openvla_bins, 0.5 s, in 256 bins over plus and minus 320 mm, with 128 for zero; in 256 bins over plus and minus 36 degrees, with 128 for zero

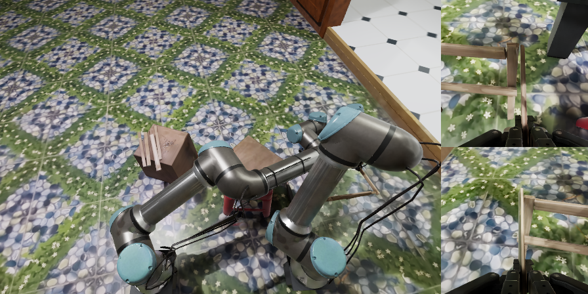R 678 102 1147, 29 88 38, -93 35 -11, 9. L 460 147 1143, 12 90 42, -98 18 -11, 8. Camera 1312, -2 -57 -82

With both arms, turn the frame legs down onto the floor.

132 134 137 124 126 126 0 133 134 135 123 125 127 0
